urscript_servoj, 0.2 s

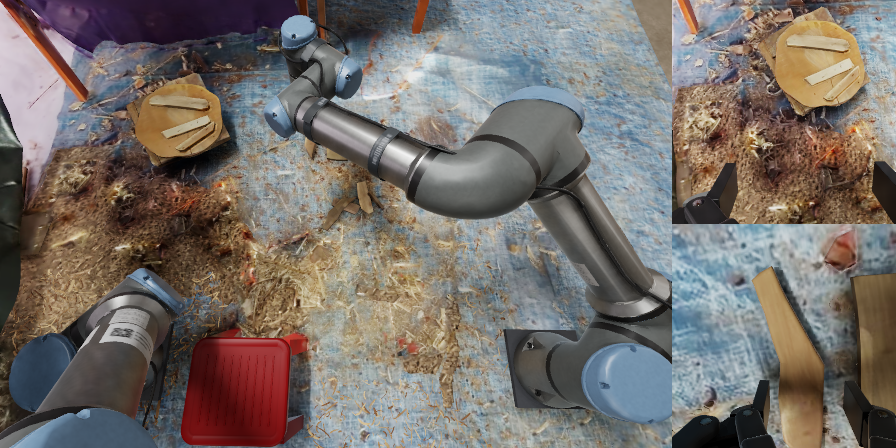R joints -41 -153 -44 -75 91 57, 647 86 43, -4 -2 -100, -15 -99 2, 52. L joints -44 -54 -111 -85 72 40, 370 542 472, 45 1 -89, 4 -100 1, 88. Camera 73 0 821, 33 1 -95, 2 -100 -1
servoj([-0.7112, -2.6673, -0.7638, -1.3113, 1.5901, 0.9956]) # right
rq_move(105) # right
servoj([-0.7680, -0.9459, -1.9343, -1.4865, 1.2479, 0.6956]) # left
rq_move(0) # left

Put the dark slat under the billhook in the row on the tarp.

servoj([-0.7122, -2.6652, -0.7417, -1.3356, 1.5952, 0.9941]) # right
